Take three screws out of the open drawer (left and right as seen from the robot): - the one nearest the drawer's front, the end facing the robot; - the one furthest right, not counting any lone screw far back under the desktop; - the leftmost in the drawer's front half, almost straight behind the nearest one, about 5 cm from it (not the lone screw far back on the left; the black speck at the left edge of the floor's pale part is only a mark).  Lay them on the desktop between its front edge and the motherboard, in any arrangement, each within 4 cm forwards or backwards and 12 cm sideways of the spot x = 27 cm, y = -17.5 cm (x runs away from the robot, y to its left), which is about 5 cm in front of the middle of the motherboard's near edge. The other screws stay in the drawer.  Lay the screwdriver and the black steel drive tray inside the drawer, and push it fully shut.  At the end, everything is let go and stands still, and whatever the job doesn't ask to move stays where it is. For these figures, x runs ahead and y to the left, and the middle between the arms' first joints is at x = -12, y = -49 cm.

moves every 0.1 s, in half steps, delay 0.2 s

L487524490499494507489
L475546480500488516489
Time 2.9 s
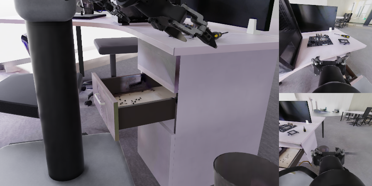C521 R534521379572557540550498413088e390469338 L491525535581558498499497400089e348477496

L463580463497480526474e488478493
L459602455495476532480e493488502
L463618443492480537468
L475618447490480535478
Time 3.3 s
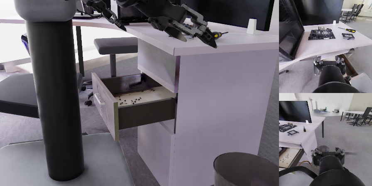C521 R534521379572557540550498413088e390469338 L484541531569572509514499401064e349476500

L478626450489484537467e558504682
L477632454490482538477e583538647
L482632461492484537484
L490628464490484533494
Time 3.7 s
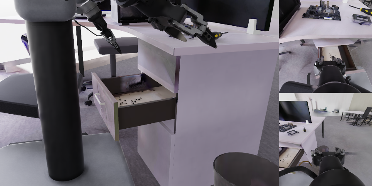C521 R534521379572557540550498413088e390469338 L478565523546588514532498405027e357478520

L503628477488484531500e604580543
L514630483486484535500e621578547
L517616501493490525500
L516604505499496514500
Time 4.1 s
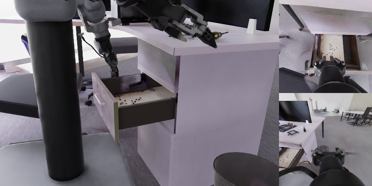C521 R534521379572557540550498413088e390469338 L477591517522597509544498410021e374492530

L501578496498498509500e546518516
L500554497e538500532
L498526506
L496510502
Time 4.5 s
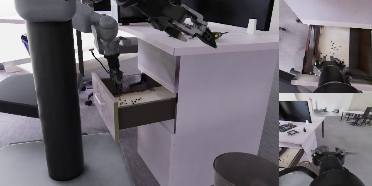C521 R534521379572557540550498413088e390469338 L480607517516598508546500411021e386499533

hold
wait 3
L502508501
L505512504
L503514505e522488530
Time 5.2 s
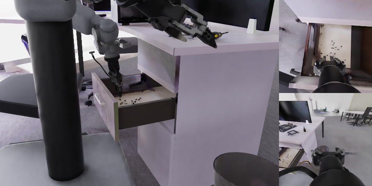C521 R534521379572557540550498413088e390469338 L479609518515598508546500411021e390498537

L503514500e528484539
L499514504
L498510499
L497510500e517488524
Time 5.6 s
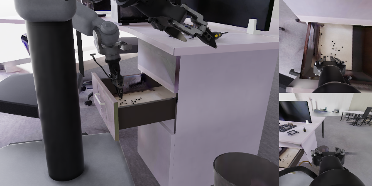C521 R534521379572557540550498413088e390469338 L480611518516598508546500411021e393497541

L498508499e521484529
L496506502
hold
hold
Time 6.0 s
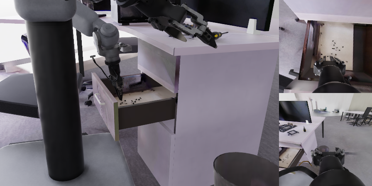C521 R534521379572557540550498413088e390469338 L480612518515598508546500411021e395496543

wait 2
L500502500
L500502500500500500485
L498502499500500500485e517488521
L498502499500500500491e519484525
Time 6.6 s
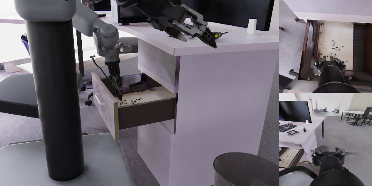C521 R534521379572557540550498413088e390469338 L480612518515598508546500411016e396495544

hold
L500492500
L501484498
L500470500e509476527
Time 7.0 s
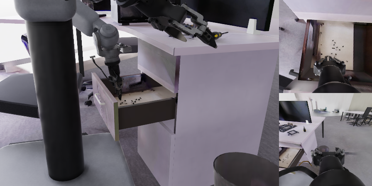C521 R534521379572557540550498413088e390469338 L479612518515598508545500411008e398493547

L500460503e511468534
L502472504
L501490498
L496500499
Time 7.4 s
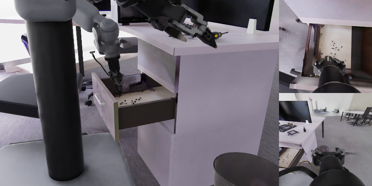C521 R534521379572557540550498413088e390469338 L480606518516598508545500411008e398491549

hold
hold
hold
hold
hold
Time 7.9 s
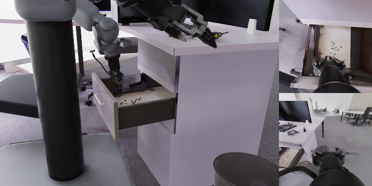C521 R534521379572557540550498413088e390469338 L480607518516598508546500411008e398490550

L501474506501504496500
L500448510501508493500
L502412514501514488500
L505386517502518484500
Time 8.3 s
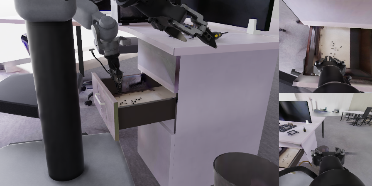C521 R534521379572557540550498413088e390469338 L479602519518598508543500410008e397484554

L505374519502522481500
L504374518501522483500
L504374518502522484500
L506374518501522483500
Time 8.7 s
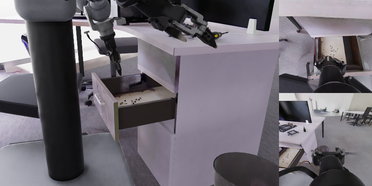C521 R534521379572557540550498413088e390469338 L480578524530595506530497405008e396460565

L505376519501522483500
L506378522502522484500
L510380523504522482500
L515382527504522482500e581292439
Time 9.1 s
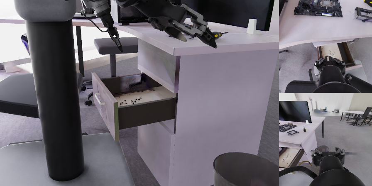C521 R534521379572557540550498413088e390469338 L483552528544590501516494401008e405421570

L537396537505520481500e547344433
L560406544509520479500
L584440548508514476500
L602468552507512475500
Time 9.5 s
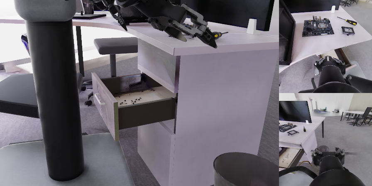C521 R534521379572557540550498413088e390469338 L491531533556583496500495400008e416391563

L590504537503510480500
L569528529502506484500
L539534515500502490500
L520528510501500493500
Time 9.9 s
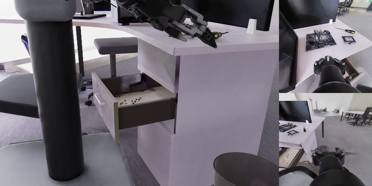C521 R534521379572557540550498413088e390469338 L508529541567574494492499400008e414395565

L509516505
L503506502
hold
hold
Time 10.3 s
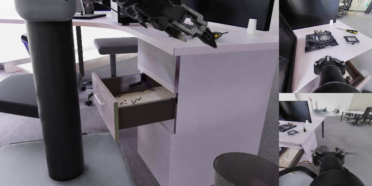C521 R534521379572557540550498413088e390469338 L510533542569572494492500400008e413403569

hold
L500500500500500500514
L500500500500500500514
L482482494499498507510
L464462487499496514500
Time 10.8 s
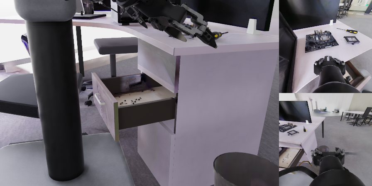C521 R534521379572557540550498413088e390469338 L510533542569572494492500400018e413400567

L429466467499496524500
L399482454497492533500
L396526444494488536500
L410560443493488535500
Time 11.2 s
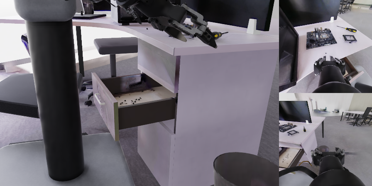C521 R534521379572557540550498413088e390469338 L495529537554584497499497400020e416391563

L430592443492486529500
L451606449495486526500
L464618452495484526500
L478618457496484522500e323824512
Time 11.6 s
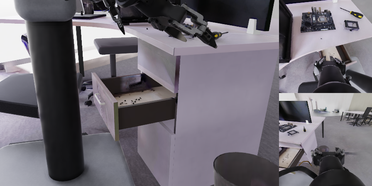C521 R534521379572557540550498413088e390469338 L481544528537593499508496400020e412406566

L484618462496480518500
L487626462496476518500e378794412
L489632453492478519500e467716419
L486628453494482521500
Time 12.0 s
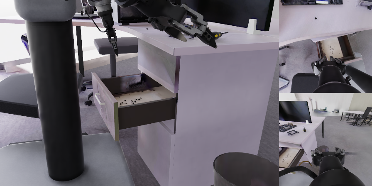C521 R534521379572557540550498413088e390469338 L476568523521598503521498402020e393454565

L481622470497484520500
L474622465496484522500e536586457
L470604479495486526500e551562477
L470586484493490532500
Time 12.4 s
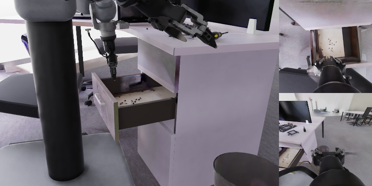C521 R534521379572557540550498413088e390469338 L470596514504600500534498406020e394485552

L481554495491494534500
L489530494488498531500e609490542
L503524512496502518500e583480540
L504534518
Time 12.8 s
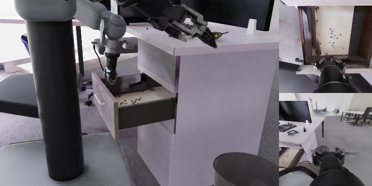C521 R534521379572557540550498413088e390469338 L466605510483598491539498408020e404492551

L498524503
L497508495e508498503
Le505494507
hold
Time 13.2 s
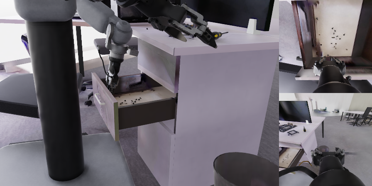C521 R534521379572557540550498413088e390469338 L467609512481598492538500407020e413490554

hold
hold
L500506500
L501514498
L500516500e523490510
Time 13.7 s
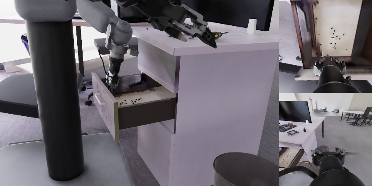C521 R534521379572557540550498413088e390469338 L467610512481598492538500407020e414490555

L498516496e529486515
L496512505
L496510505
L499506502e514490508
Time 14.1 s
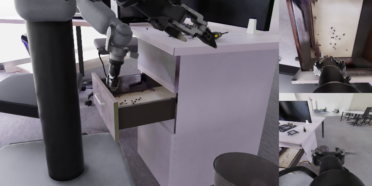C521 R534521379572557540550498413088e390469338 L466612511481598492538500407020e417489556

Le514490508
L500504500498500499486
L500504500498500499486
L500502500500500500491
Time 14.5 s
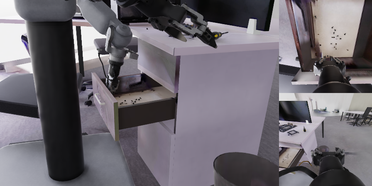C521 R534521379572557540550498413088e390469338 L466613512481598492537500407016e419488557

Le525484514
L501492498e528476519
L500484503
L502470504
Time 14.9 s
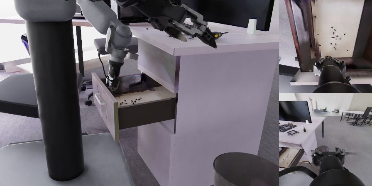C521 R534521379572557540550498413088e390469338 L466613511481598492538500407007e421486559

L500460503
L502472504e506474518
L506488502e510484510
hold
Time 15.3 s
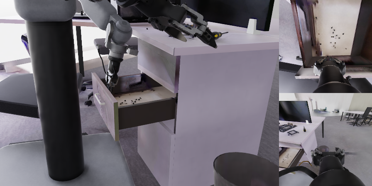C521 R534521379572557540550498413088e390469338 L466607511481598492538500407007e422482561

hold
hold
L503492505504500488500
L510486510507500478500
L508468509509502466500
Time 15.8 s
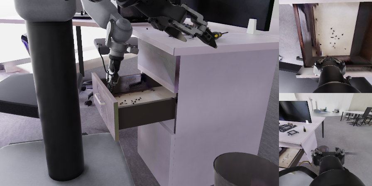C521 R534521379572557540550498413088e390469338 L468606513487599494538500407007e420478563

L516452512510504457500
L513428513510506455500
L516412512510508455500
L517392511506512459500
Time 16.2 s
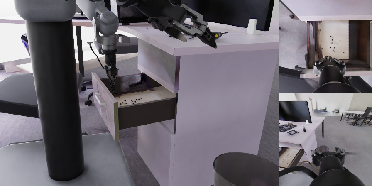C521 R534521379572557540550498413088e390469338 L473597517515599502536497407007e412468567

L515380510506514464500
L519374515503518470500
L515376510500520477500
L522374517502520478500
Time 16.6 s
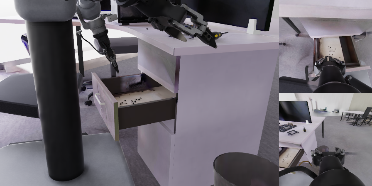C521 R534521379572557540550498413088e390469338 L478574520542591504525493403007e404447571

L528370517500522480500
L534372519501522483500
L541374522504522482500
L559384526504520482500e496380464
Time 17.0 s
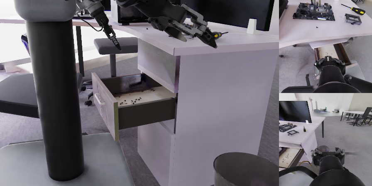C521 R534521379572557540550498413088e390469338 L483549523553585496509490401007e399421570

L572392531506520482500e499404466
L594426533511516483500
L608454537511510483500
L599492529508506483500
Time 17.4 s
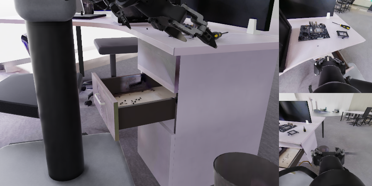C521 R534521379572557540550498413088e390469338 L499529529563578492494494400007e397407566

L576520524507502485500
L543532513505500491500
L522530507
L509516505
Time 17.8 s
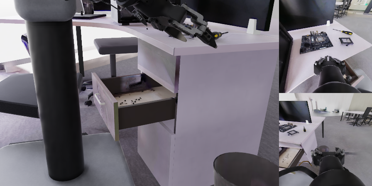C521 R534521379572557540550498413088e390469338 L511531533569572493491499400007e398416569

L503506502
hold
hold
L502500501501500498514
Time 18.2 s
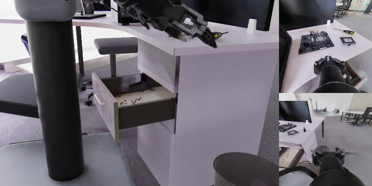C521 R534521379572557540550498413088e390469338 L512533533569572494491499400007e399421570

L502500501501500498514
L481482492498502506511
L461464485496506512500
L431466461494510521500
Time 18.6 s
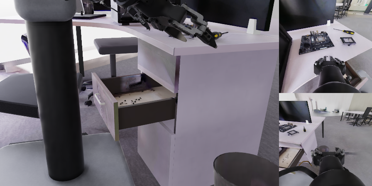C521 R534521379572557540550498413088e390469338 L511532533568573493491498400020e398417569

L405484443492510527500
L407524430492508527500
L417560427493504528500
L438590424495496526500
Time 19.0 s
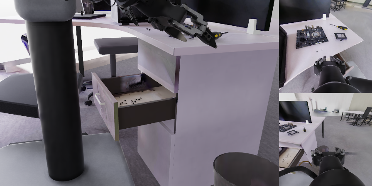C521 R534521379572557540550498413088e390469338 L495530524554583486486492401020e397410567

L457602425497490523500
L472610425500486520500
L481614430502482520500
L486618430502480517500
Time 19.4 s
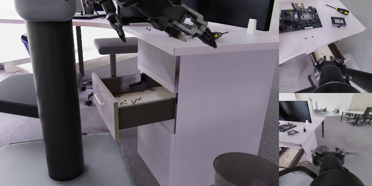C521 R534521379572557540550498413088e390469338 L485550511540591489494491401020e401433570

L488618435502480517500
L490622441505480519500e516684431
L495622445506482522500e522666420
L504626452503482522500
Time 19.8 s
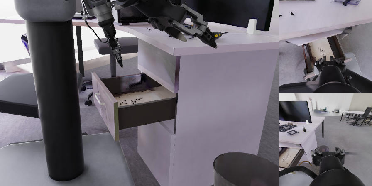C521 R534521379572557540550498413088e390469338 L483574499528596498509495401020e406471564

L516628464503484525500
L516618480502490520500
L515606491501494511500
L502578504502498507500e538518487
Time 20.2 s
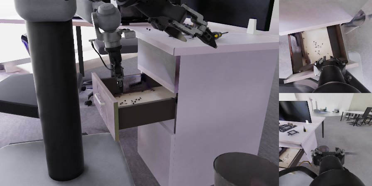C521 R534521379572557540550498413088e390469338 L485601490512599501520498402020e414495550

L500552503e536504500
L503524505
L500510503
hold
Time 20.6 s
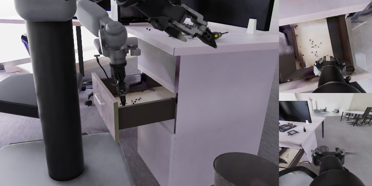C521 R534521379572557540550498413088e390469338 L485610490510600502521500402020e419499547

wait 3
L503504500
L503510500
L502512501
L500512500e519494508
